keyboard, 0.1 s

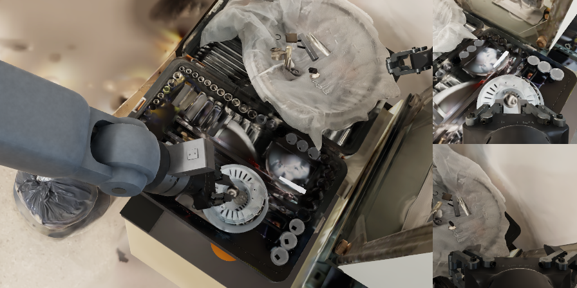R 456 639 417, 24 84 49, 92 -36 17, 103. L 150 814 204, 63 78 5, 8 0 -100, 23. Camera 870, 14 93 34, 99 -15 0

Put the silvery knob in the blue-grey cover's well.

L> a1 f2 s1 x12
